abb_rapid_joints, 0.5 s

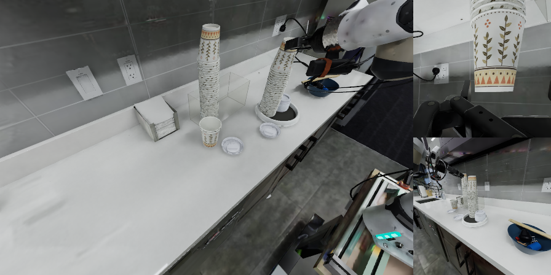R joints -6 -24 1 -141 -83 158 96, 568 -75 354, 75 -45 -48, 52 85 1, 87. Camera 271 601 579, 52 -43 -74, -63 -77 0
MoveAbsJ [-6.3,-24.5,1.0,-141.1,-82.9,158.0,96.2], vmax, fine, tool0;
g_MoveTo 87.0;

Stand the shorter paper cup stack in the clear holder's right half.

MoveAbsJ [-7.3,-24.6,2.7,-143.2,-87.7,155.6,102.3], vmax, fine, tool0;
g_MoveTo 87.6;
